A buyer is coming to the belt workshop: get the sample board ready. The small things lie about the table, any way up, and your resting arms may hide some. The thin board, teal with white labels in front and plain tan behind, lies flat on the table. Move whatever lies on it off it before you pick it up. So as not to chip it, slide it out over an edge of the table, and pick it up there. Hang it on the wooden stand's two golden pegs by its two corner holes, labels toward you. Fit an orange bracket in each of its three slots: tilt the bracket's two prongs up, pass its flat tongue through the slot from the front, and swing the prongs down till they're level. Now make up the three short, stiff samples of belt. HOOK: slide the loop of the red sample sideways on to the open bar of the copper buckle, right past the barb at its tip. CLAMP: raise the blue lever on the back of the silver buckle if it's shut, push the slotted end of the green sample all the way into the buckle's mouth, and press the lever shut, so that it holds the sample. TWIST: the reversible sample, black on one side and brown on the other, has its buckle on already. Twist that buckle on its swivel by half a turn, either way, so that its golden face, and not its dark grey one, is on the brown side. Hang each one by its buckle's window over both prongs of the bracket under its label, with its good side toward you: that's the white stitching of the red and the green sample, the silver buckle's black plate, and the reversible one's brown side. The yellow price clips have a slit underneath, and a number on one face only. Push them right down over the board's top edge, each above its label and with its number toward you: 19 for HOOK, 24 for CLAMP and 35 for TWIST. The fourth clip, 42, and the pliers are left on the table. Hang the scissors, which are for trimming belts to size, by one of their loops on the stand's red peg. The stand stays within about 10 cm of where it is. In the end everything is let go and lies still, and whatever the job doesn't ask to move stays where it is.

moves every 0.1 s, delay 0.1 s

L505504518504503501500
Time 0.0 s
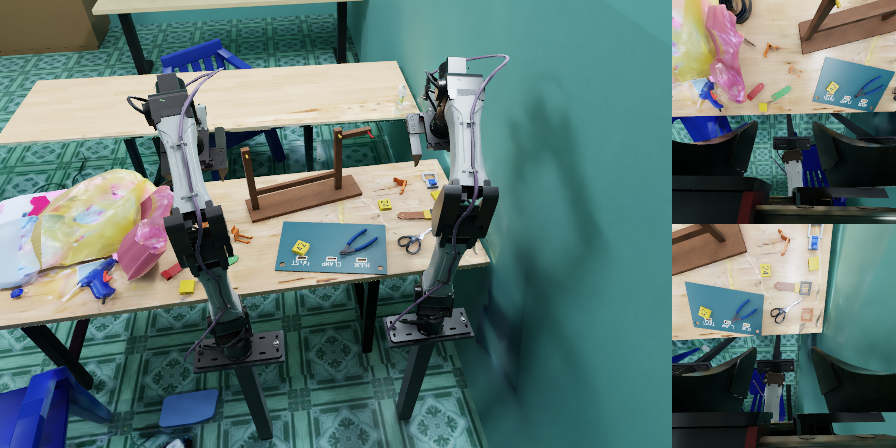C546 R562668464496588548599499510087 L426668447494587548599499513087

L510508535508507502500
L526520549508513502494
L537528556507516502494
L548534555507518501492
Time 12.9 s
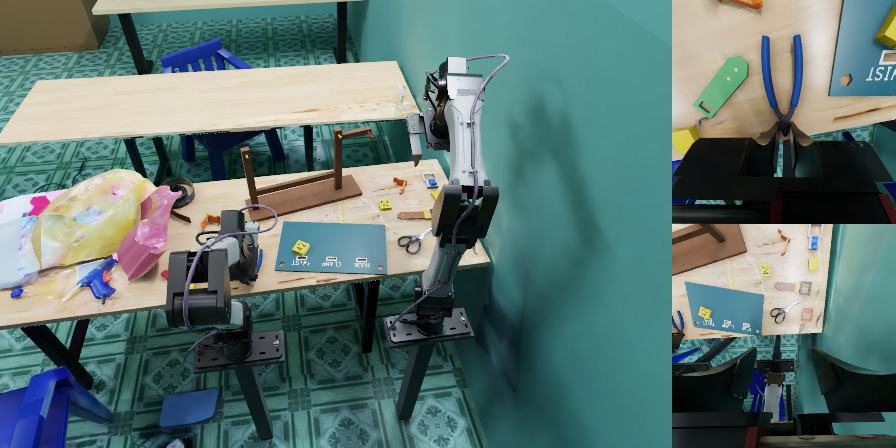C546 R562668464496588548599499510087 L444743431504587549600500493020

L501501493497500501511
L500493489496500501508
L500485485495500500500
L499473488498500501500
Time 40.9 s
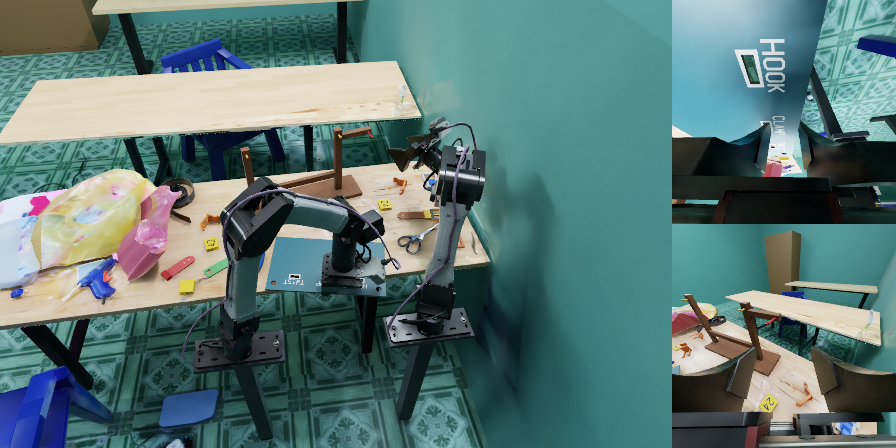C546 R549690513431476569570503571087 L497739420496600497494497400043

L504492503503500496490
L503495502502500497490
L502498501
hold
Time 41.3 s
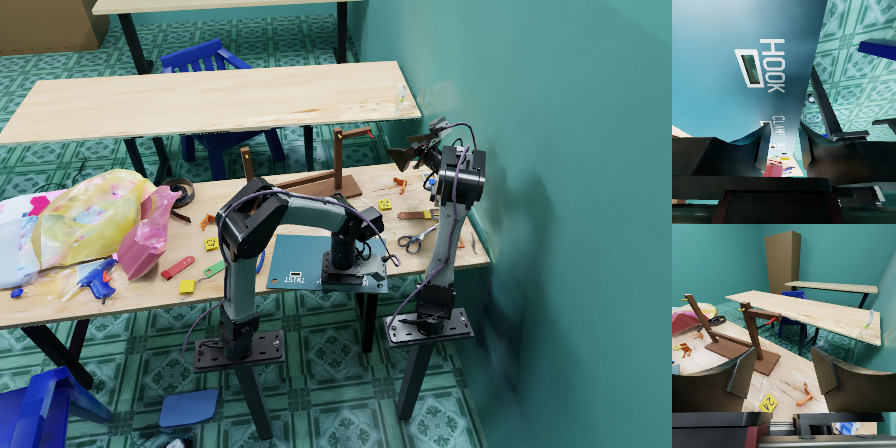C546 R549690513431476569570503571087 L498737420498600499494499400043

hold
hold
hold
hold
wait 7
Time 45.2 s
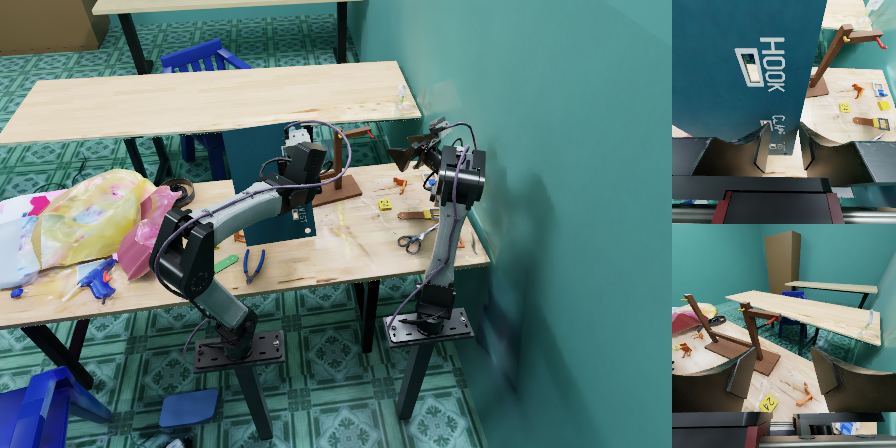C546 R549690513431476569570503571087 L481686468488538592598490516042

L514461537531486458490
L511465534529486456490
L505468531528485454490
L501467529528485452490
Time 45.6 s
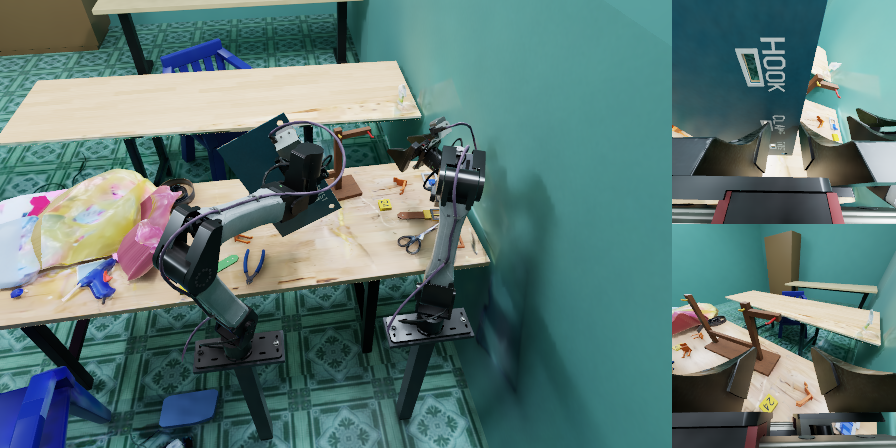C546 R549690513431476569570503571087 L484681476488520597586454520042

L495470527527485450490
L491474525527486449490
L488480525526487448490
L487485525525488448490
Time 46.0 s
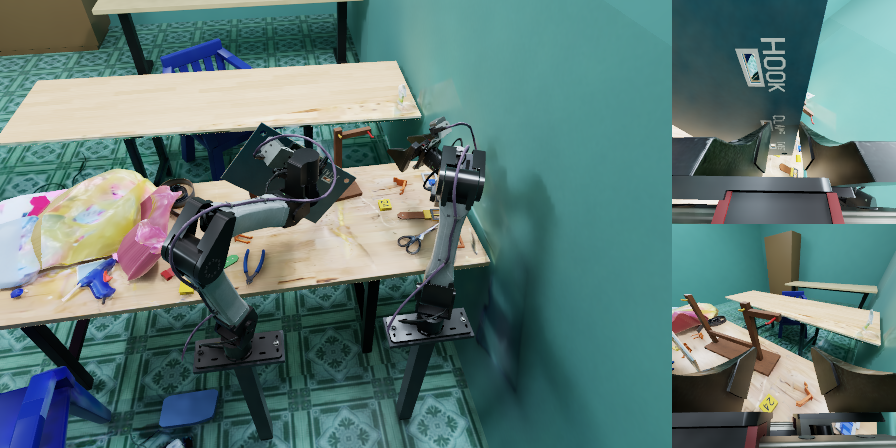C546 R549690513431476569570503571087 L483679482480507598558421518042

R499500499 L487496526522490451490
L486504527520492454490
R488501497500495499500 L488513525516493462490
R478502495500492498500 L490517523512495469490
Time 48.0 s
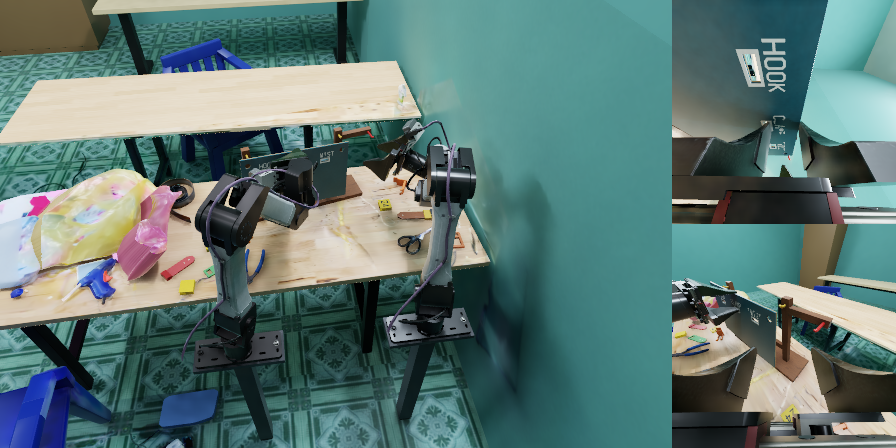C546 R528693505414482547548500588087 L474691498466505594503400507042

L501488502506501497490
L500492501504500498490
R501499502 L500496501
R501498502
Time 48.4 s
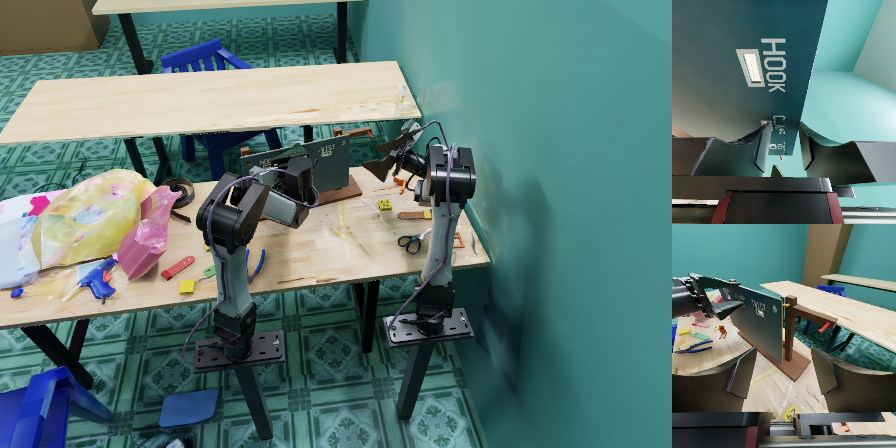C546 R528694504413483545546500589087 L475688499467501594500400501042

R501499502
hold
hold
hold
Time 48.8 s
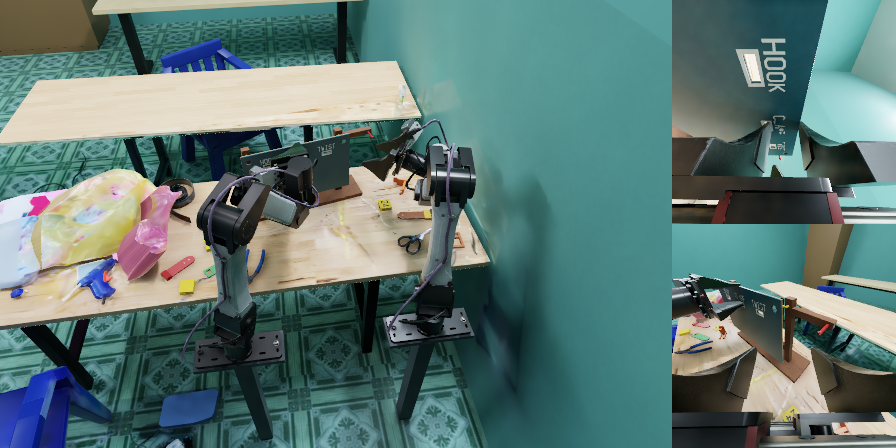C546 R528693505412483545546500589087 L475688499467501594500400501042

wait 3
L499501503
L498500505
L497500508
L496501508
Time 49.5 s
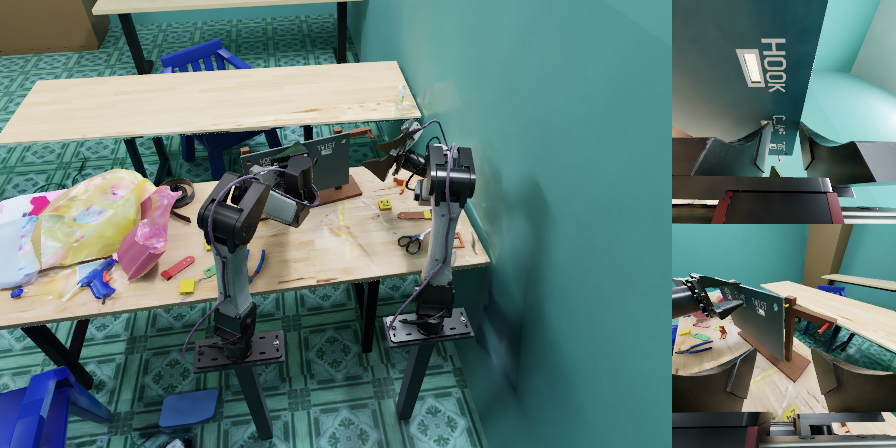C546 R528694505412483545546501589087 L475687500466500594499400500042

L498503506
L500504503
L502504501
L502504500
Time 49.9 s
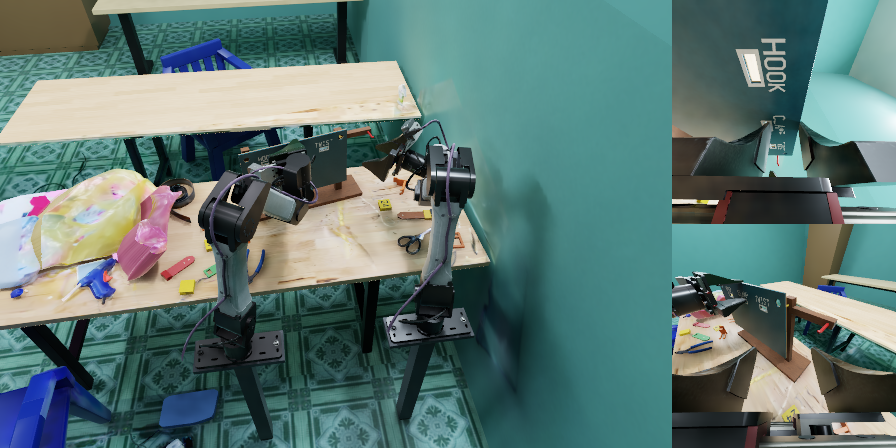C546 R528693505412483545546500589087 L473687502465500594499400499042

L502504500
L502504500
L502504500
L501504500
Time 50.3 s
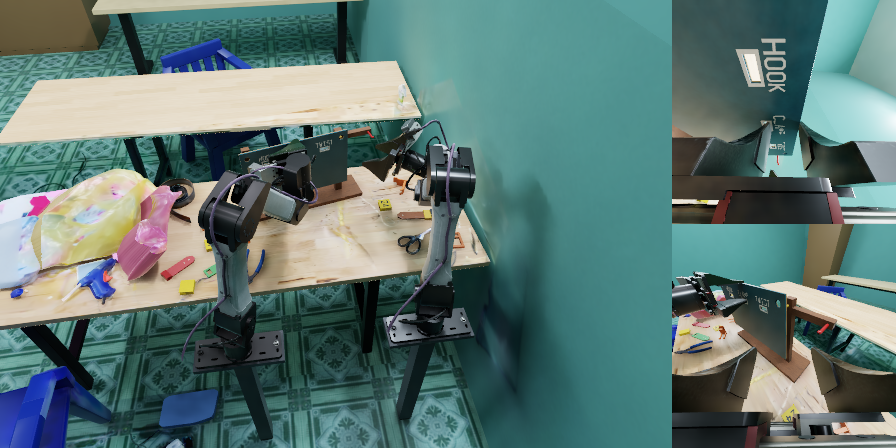C546 R528693505412483545546500589087 L474687502466500594499400499042

L500504500
L500504500
L499503500
hold
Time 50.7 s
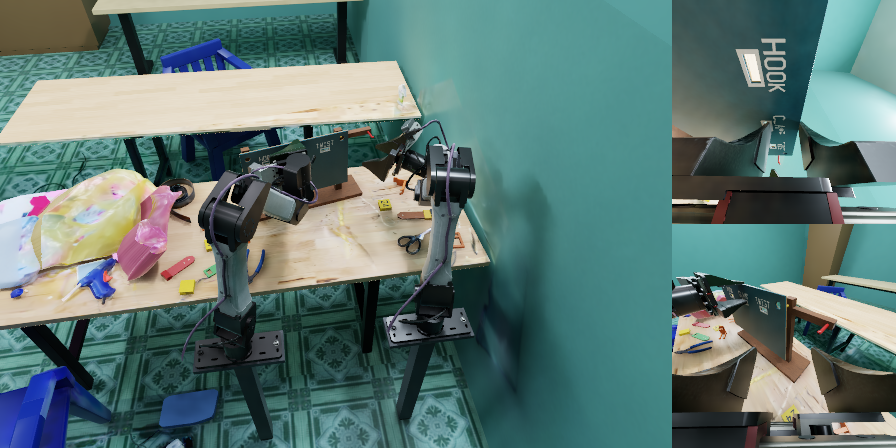C546 R528693505412483545546500589087 L474687502467500594499400500042

hold
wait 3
L499500503
L499500506
L498500508
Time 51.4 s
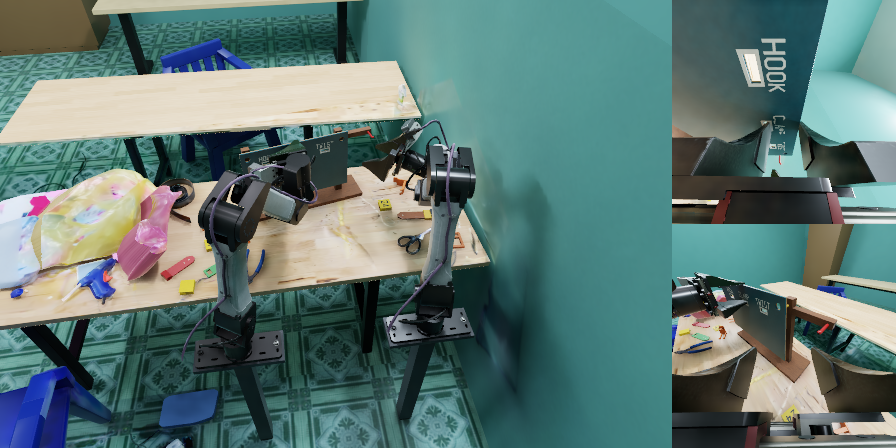C546 R528693505412483545546500589087 L474688502466501594500400501042

L499500509
L499501509
L500502509
L499502509
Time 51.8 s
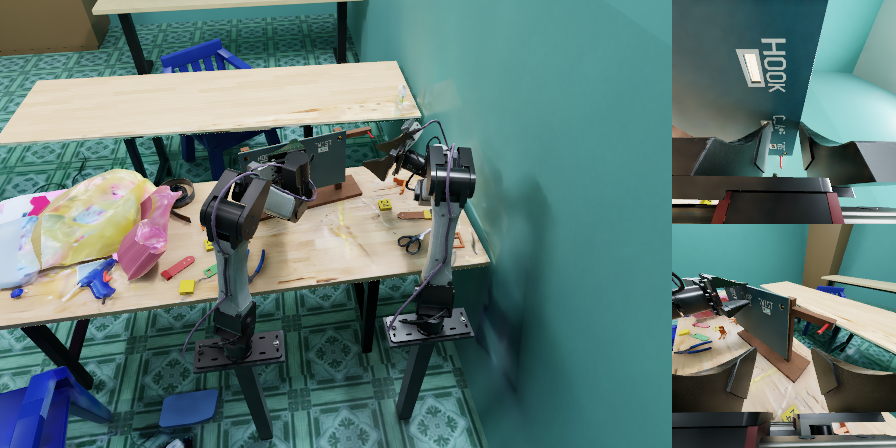C546 R528693505413483545546500589087 L473689505466502594500400502042

L498499509
L498500508
L499502507
L500502504
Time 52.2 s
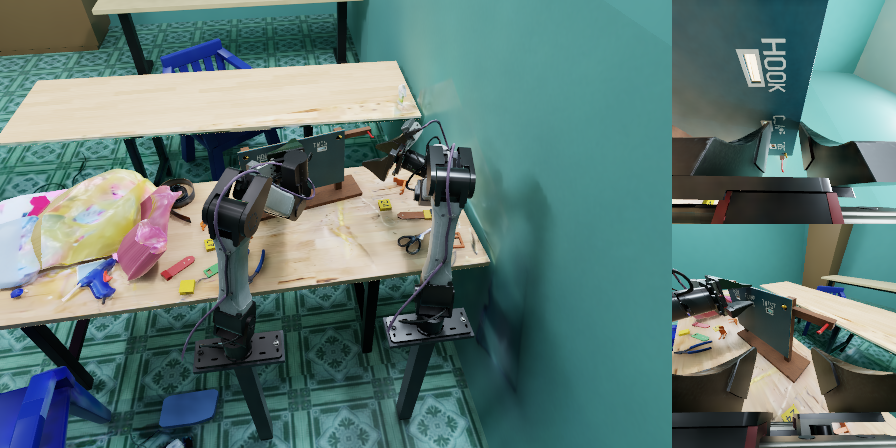C546 R528693505413483545546500589087 L472690507466502594500400502043

L500500503
hold
hold
hold
L500499501502500500514
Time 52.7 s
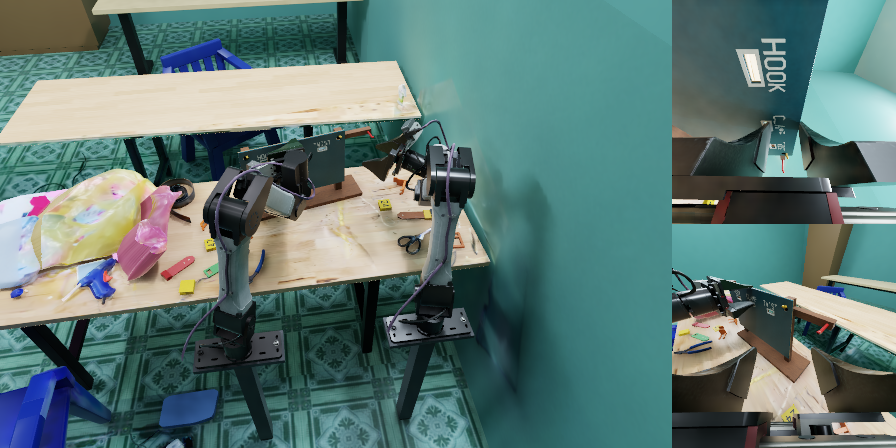C546 R528693505413483545546500589087 L472690508467502594500400502043

L500499501501500500506
hold
L500503500
L501502500
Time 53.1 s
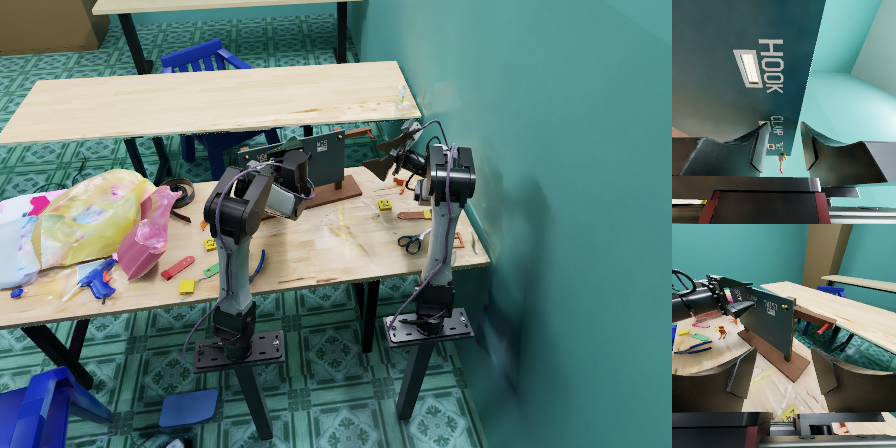C546 R528693505413483545546500589087 L472689508466500594499400500049

L500502499
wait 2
L499502499499499501500
L500502497
L502502495
L504501486
L504500478500498501500
L505501473
L506497471
L505496476500499500500
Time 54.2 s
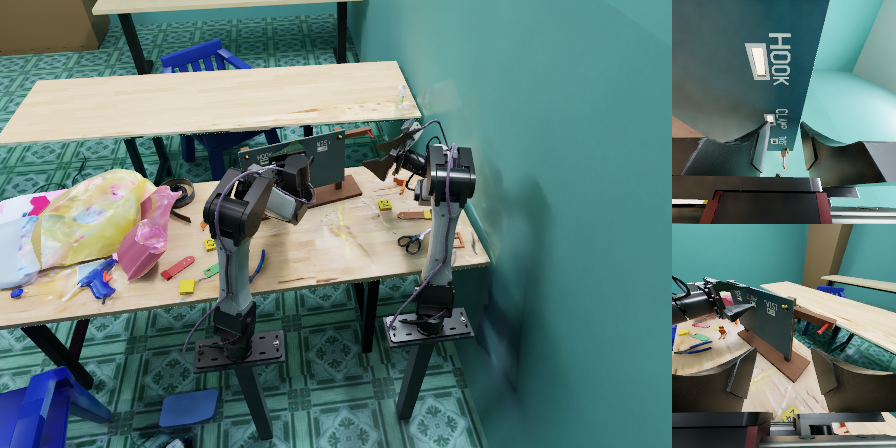C546 R528693505413483545546500589087 L474691505467501595500400501048

L503495479
L500494484
L499496487
L497497490
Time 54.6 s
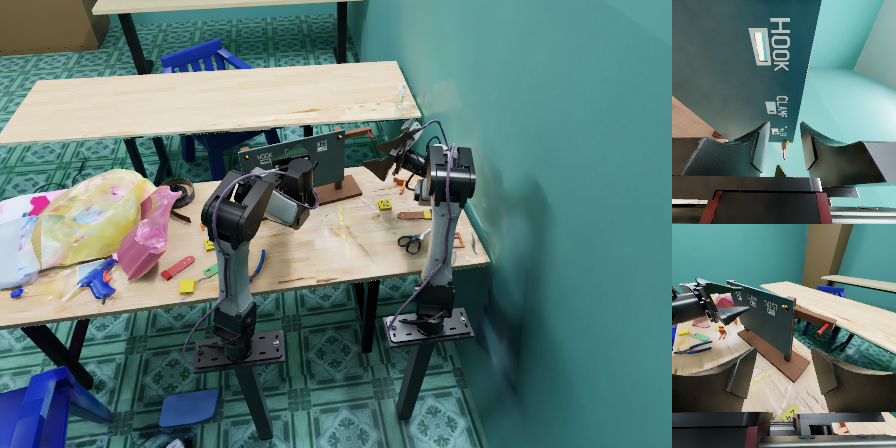C546 R528693505413483545546500589087 L476691501469501595500400501048

L496497490
L497496492
L498496495
L499498498
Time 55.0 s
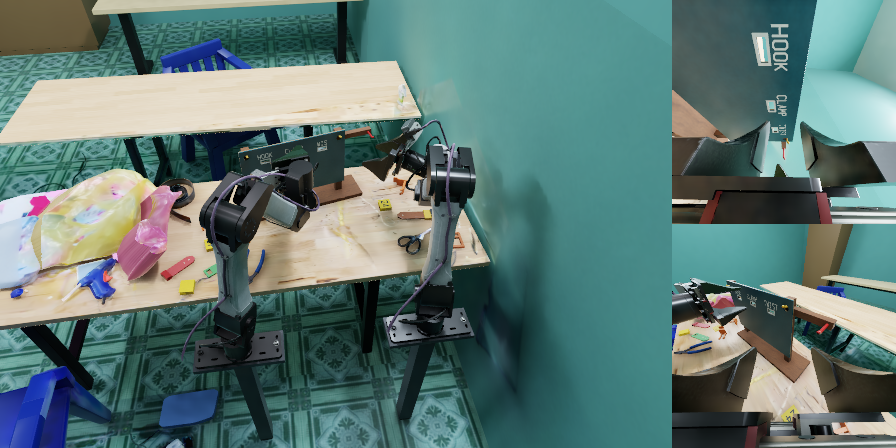C546 R528693505413483545546500589087 L475690499467501594500400501048

hold
hold
hold
hold
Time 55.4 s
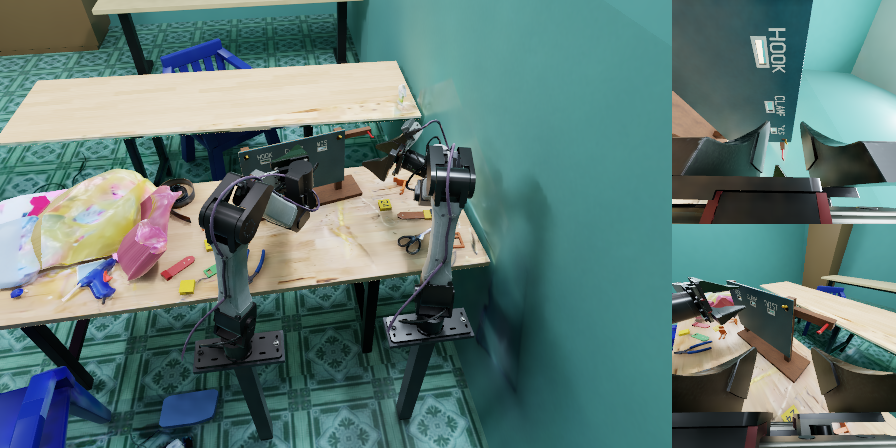C546 R528693505413483545546500589087 L475690499466501594500400501048

hold
R521503516492515505500
R543507532485530509500
R565522536476543510500
R581534533470551509500
R580541520468553505500
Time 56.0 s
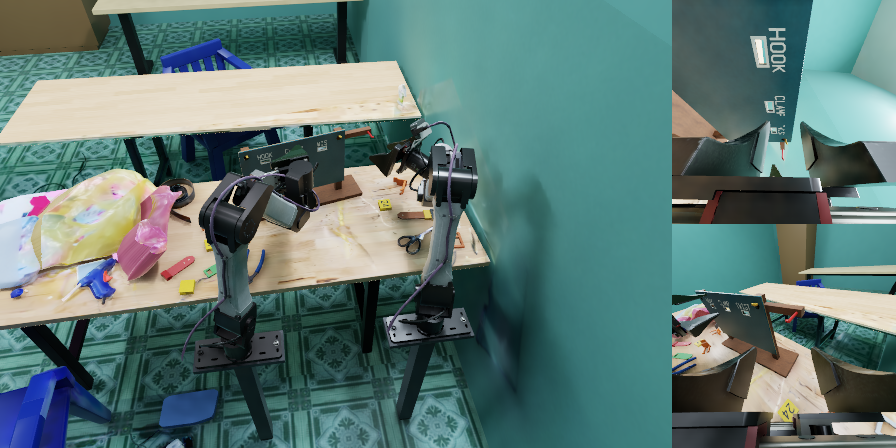C546 R538697514429485569567516573087 L475690499466501594500400501048

R573545512468552501500
R555544508469547498487
R541542508471543496487
R527548505470540492479
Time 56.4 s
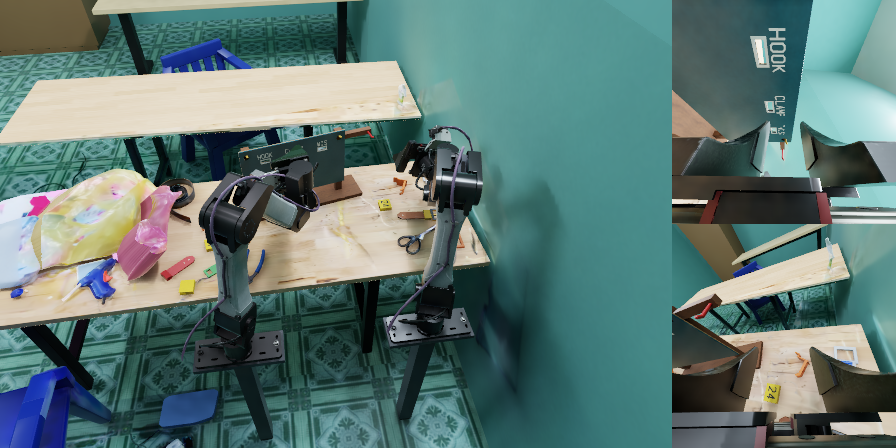C546 R559710521472510596591533523078 L475690499466501594500400501048

R518548504470537489486
R511538497473533485478
R507536489474530482486
R498530484478521485485
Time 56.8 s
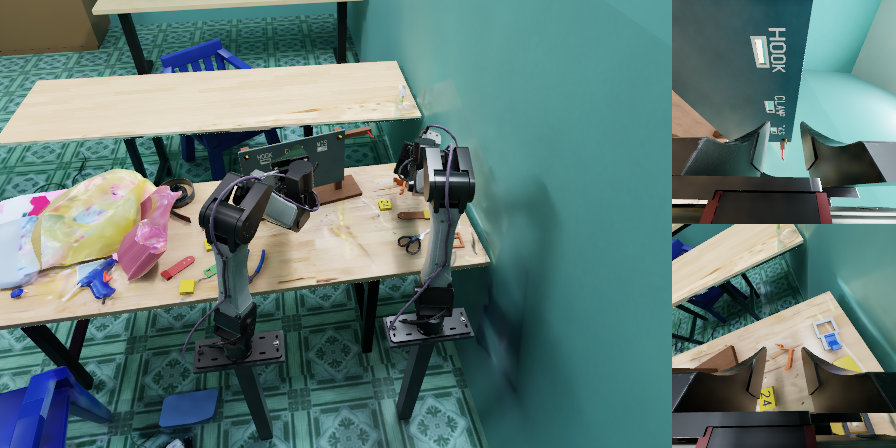C546 R561721524507535593596524484052 L475690499466501594500400501048

R492521486483513488493
R497512489489507492500
R501507493494504495500
R502504495496502498500
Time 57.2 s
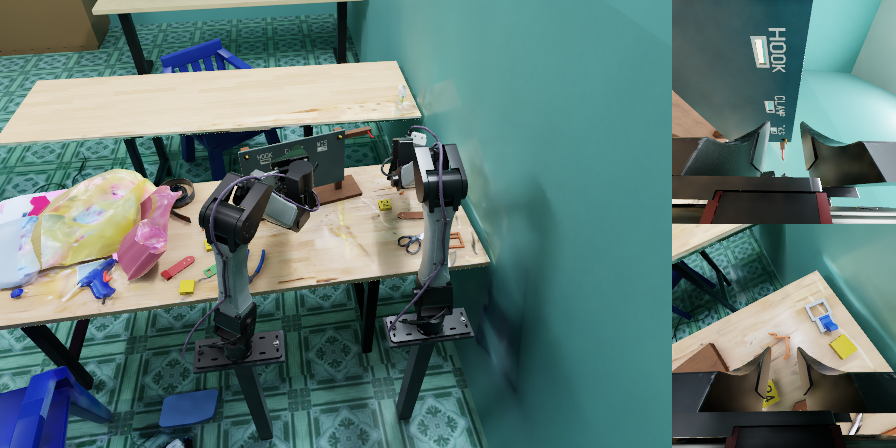C546 R558727521524547585595509469041 L475690499466501594500400501048

R500503497
R498502498
R497501499
R497500500
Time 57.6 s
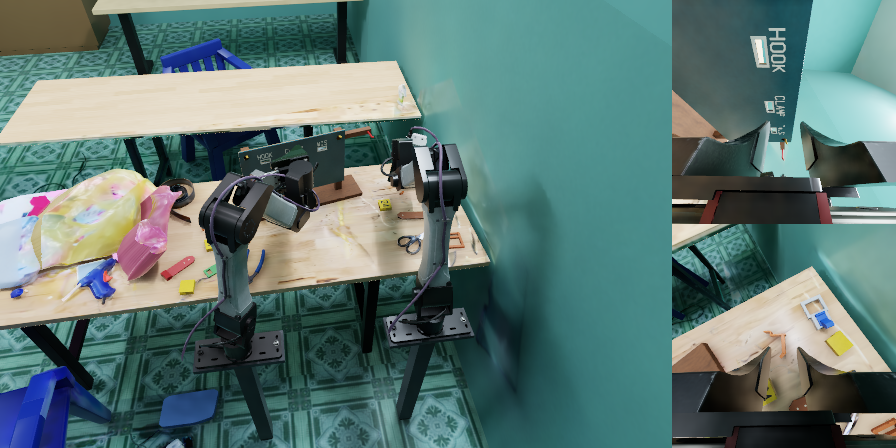C546 R559728520526548584594507467041 L475690499466501594500400501048

R497499500
R497499500
R498499500
hold
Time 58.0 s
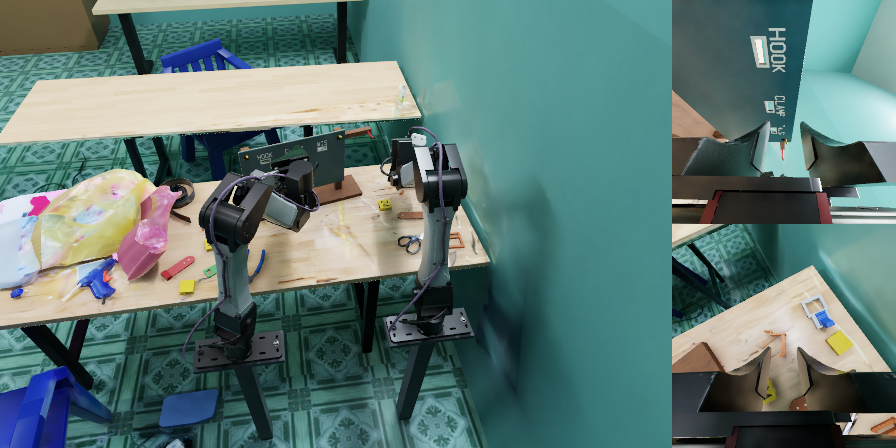C546 R559728520526549583594507467041 L475690499466501594500400501048

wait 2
R500497510505498498500
R502495520510497496500
R502510521508496495500
R503522519505496495500
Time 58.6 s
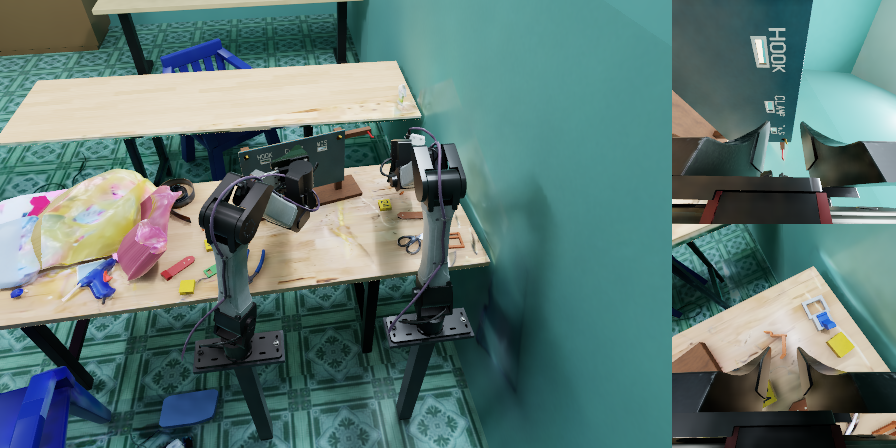C546 R559730522525548584595505468041 L475690499466501594500400501048

R503523513502497496500
R503518509501497497500
R503503509504498498500
R502494509506499499500
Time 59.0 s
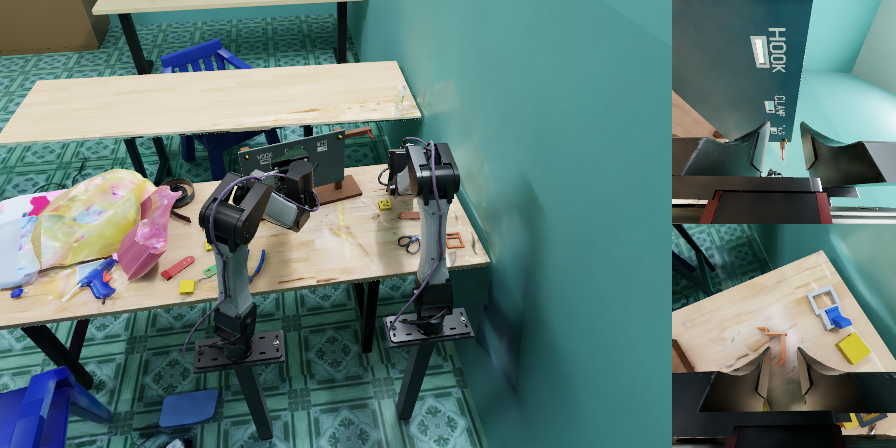C546 R559741523526550583596499471041 L475690499466501594500400501048

R502491509506499500500
R502492508506499501500
R502493507505499501500
R502493507505499501500
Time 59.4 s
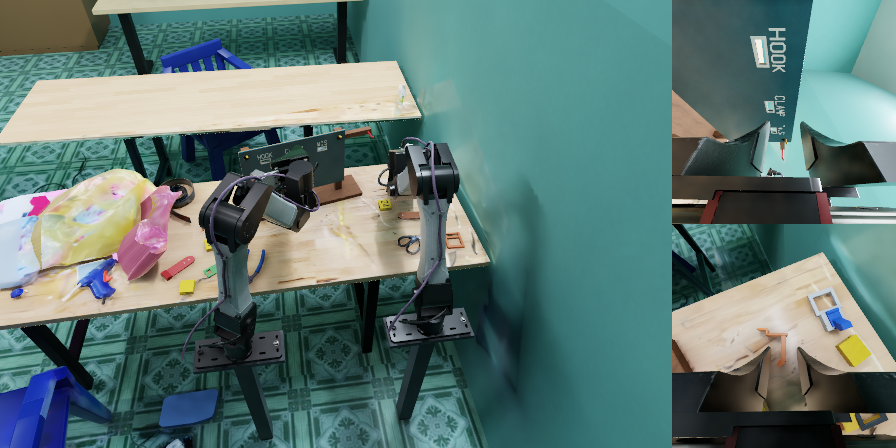C546 R559740523526549583596499471041 L475690499466501594500400501048

R501495506504499501500
R500497504
hold
hold
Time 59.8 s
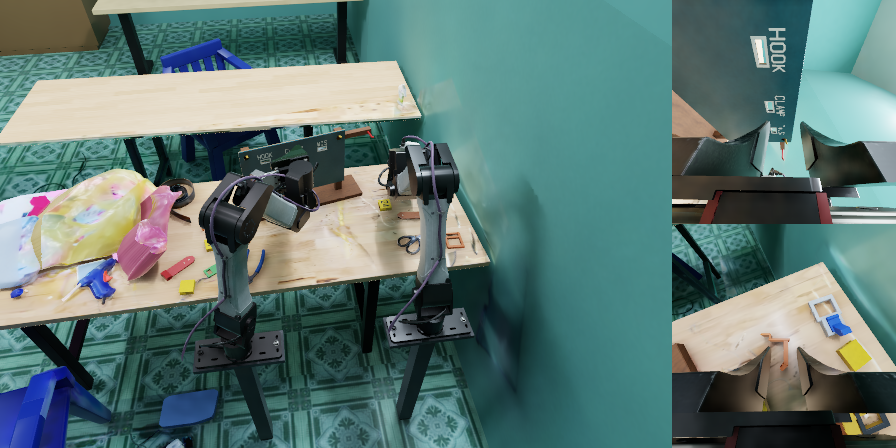C546 R559738525525546586596500472041 L475690499466501594500400501048

R502502499
R502502499
R502502499
R501502499
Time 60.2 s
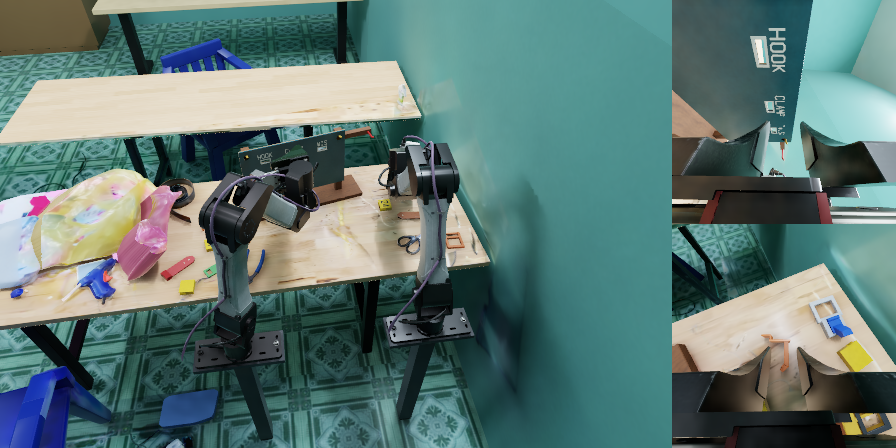C546 R559738525524545586596501472041 L475690499466501594500400501048

hold
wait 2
R500501499500500500460
R500501499500500500460
R500501499500500500479
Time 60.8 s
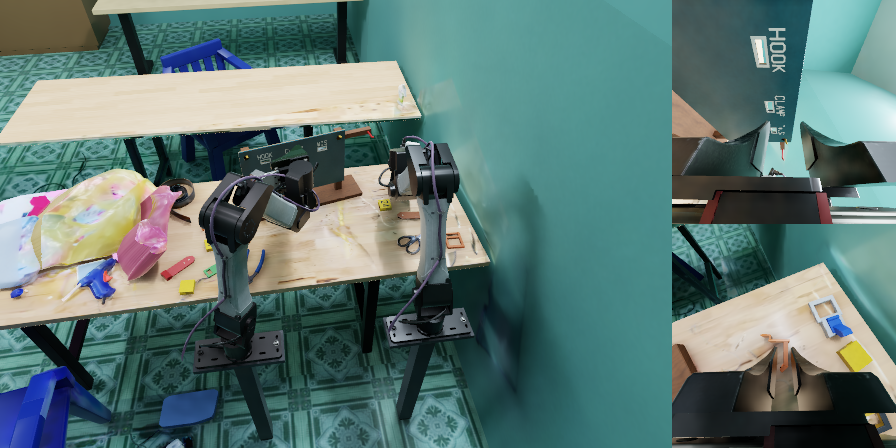C546 R559738525524545586596501472014 L475690499466501594500400501048

R500501499500500500494
R500501499500500500494
R500501499500500500494
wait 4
R501496496498501499494 L504501494504510512500
R501491494496501499494 L509502489507519523500
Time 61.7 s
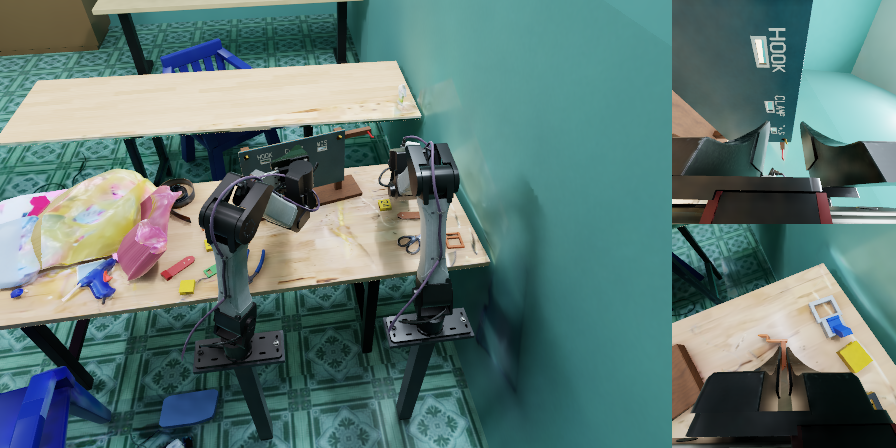C546 R559738525524545586596501472007 L475690498466500594501400501048

R501487491495501499494 L514501484511527532500
R501482489494500499494 L518492484515531535500
R501468492496500499494 L517505477515536543500
R501454497499501500494 L515525468513539551500
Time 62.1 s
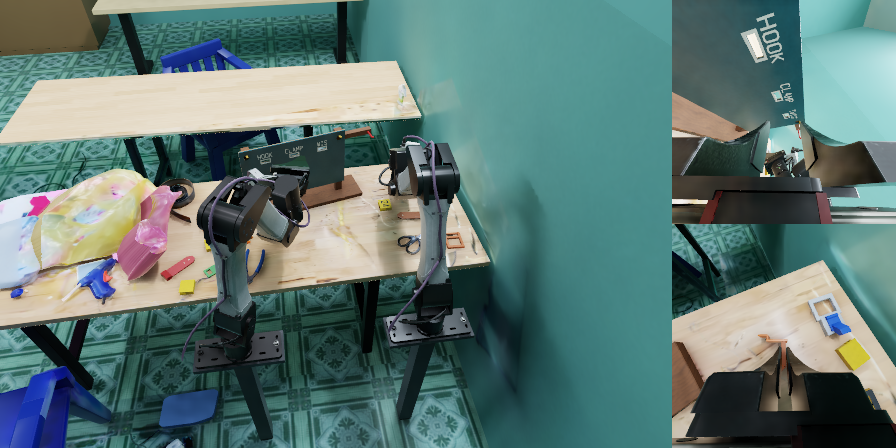C546 R559738524524548584596500472007 L477695493490492599528404495048

R498460498500500502494 L510537461512541556495
R495471497498499504494 L509540458512543557495
R482484482493498511494 L508544455510546556495
R470490469488497519494 L506550451507547555500
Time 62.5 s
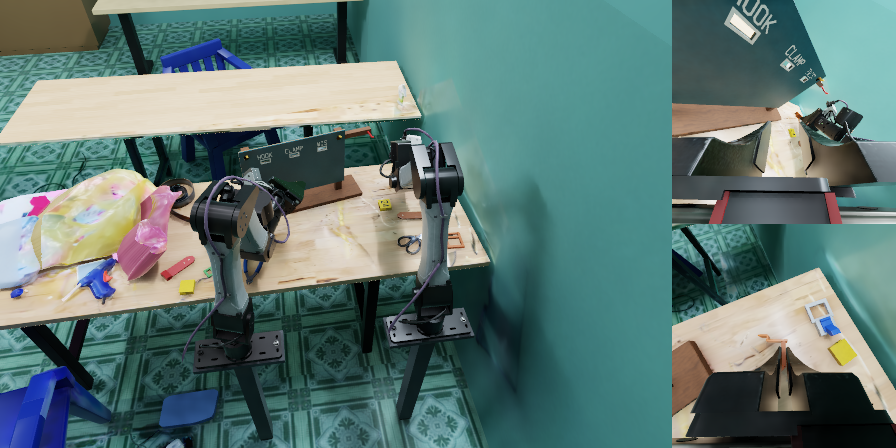C546 R559733523523550583596500473007 L475708484530495595566429476043

R455479449484497528494 L504545450507547554500
R445472432481497534494 L501539450508547552500
R434466425478497538494 L498533450509546551500
R427467425476497541494 L496531451509545550500
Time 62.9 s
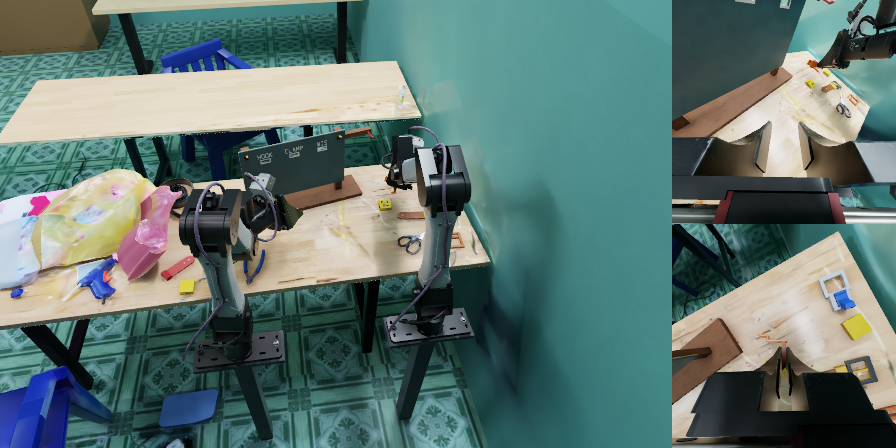C546 R550726512508563578595519475006 L474719472562517576577472443042

R426481427470499541494 L500520461511541546500
R427489430466501541494 L504513467512537542500
R428495432461504539494 L504510474507526528500
R428497431457506537494 L504508478502517516500
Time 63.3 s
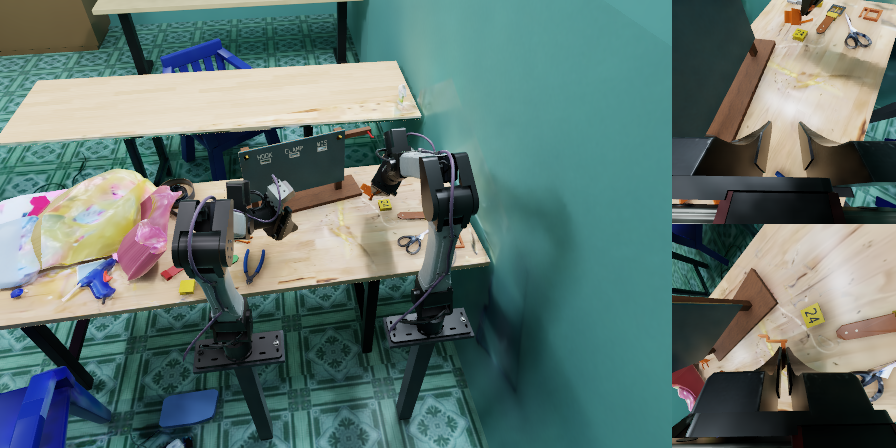C546 R530722494480578560583545469006 L474722465572540556556514418042

R430491436455509535494 L501508484498509508500
R432488440452510533494 L500502491498505503500
R431492449450512532494 L501497495499503501500
R429494454450512531494 L501495498
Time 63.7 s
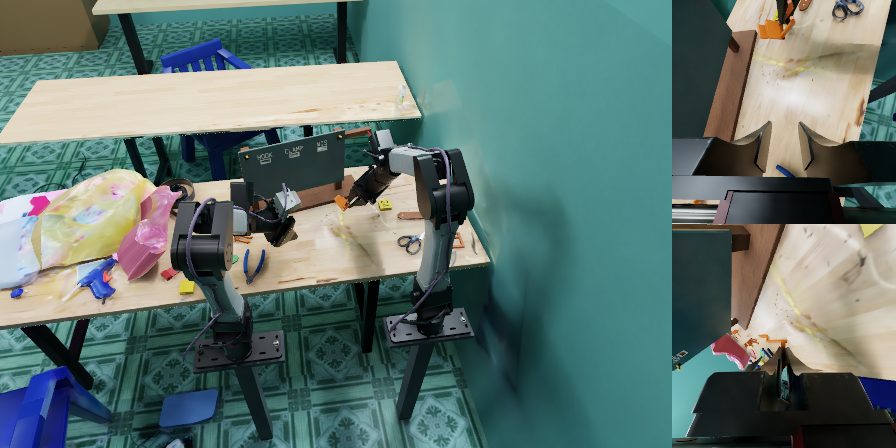C546 R510721480456584532565554446006 L474725460573548549546519413042

R431507460448512525494 L502493499
R434517464448511520494 L502494500
R450518472456508513494 L502496499
R464516477464505509494 L502498498
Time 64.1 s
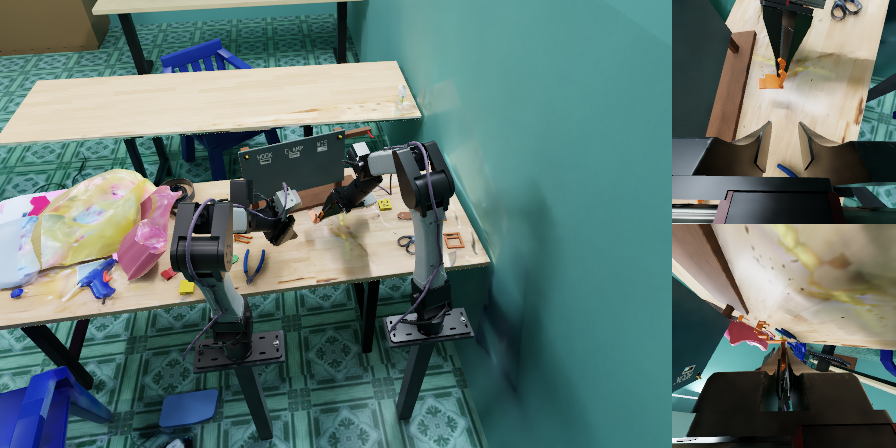C546 R491729472440580500548536420006 L474724460573548548545520413042

R479501484477504506494 L502499499
R487491488485503504494 L502498499
R492486487489501503494 L501499500
R493487488491500502494
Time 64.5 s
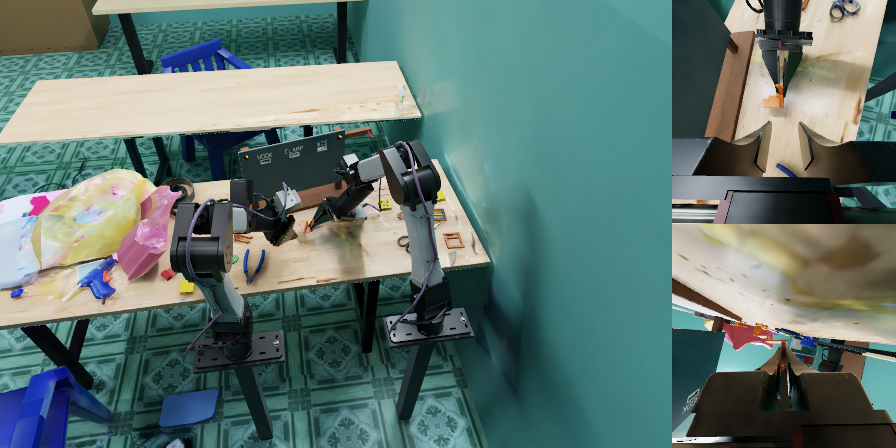C546 R486734470436576489543524413006 L475724460573548548544519412042

R493487488492500502494
R494488488492500501494
R495490487492499501494
R498493489493499500494
